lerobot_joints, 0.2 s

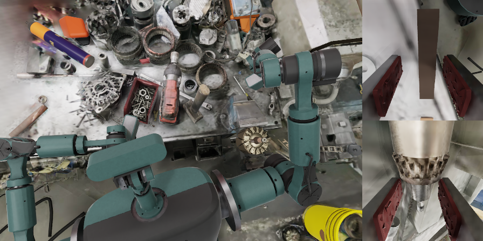R joints 74 89 63 93 -32 35 9, 571 -614 32, -12 -62 -78, 7 -78 62, 30. L joints -48 101 2 -94 -97 86 18, 516 38 13, 0 0 -100, -84 54 0, 34. Base. Head 0 50. Camera 362 -73 932, 18 -11 -98, -32 -95 5
{"right_j1.pos": 74.0, "right_j2.pos": 89.1, "right_j3.pos": 63.2, "right_j4.pos": 93.0, "right_j5.pos": -32.0, "right_j6.pos": 34.7, "right_j7.pos": 9.1, "right_grip.pos": 35, "left_j1.pos": -48.0, "left_j2.pos": 100.7, "left_j3.pos": 2.3, "left_j4.pos": -94.1, "left_j5.pos": -97.5, "left_j6.pos": 85.9, "left_j7.pos": 18.2, "left_grip.pos": 39, "forward.pos": 0.0, "left.pos": 0.0, "turn_left.pos": 0.0, "pan.pos": 0.0, "tilt.pos": 50.3}

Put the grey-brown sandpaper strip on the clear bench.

{"right_j1.pos": 73.5, "right_j2.pos": 88.8, "right_j3.pos": 62.9, "right_j4.pos": 93.0, "right_j5.pos": -32.1, "right_j6.pos": 34.1, "right_j7.pos": 9.2, "right_grip.pos": 35, "left_j1.pos": -47.9, "left_j2.pos": 100.7, "left_j3.pos": 2.4, "left_j4.pos": -94.2, "left_j5.pos": -97.3, "left_j6.pos": 85.8, "left_j7.pos": 18.2, "left_grip.pos": 38, "forward.pos": 0.0, "left.pos": 0.0, "turn_left.pos": 0.0, "pan.pos": 0.0, "tilt.pos": 50.3}
